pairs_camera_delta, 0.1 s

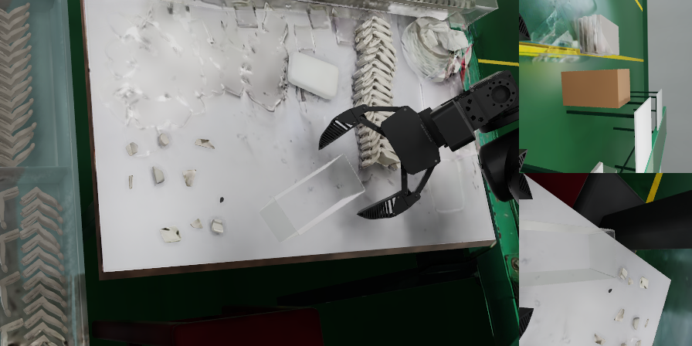R 93 18 809, -83 50 26, -51 -86 2, 94. L -481 -165 411, -14 -85 52, 90 11 42, 94. Camera 697, 43 -27 -86

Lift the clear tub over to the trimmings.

R: position x=+0 y=+1 z=+0 rotation rx=-0.1 ry=+0.0 rz=-0.1 grip=-3
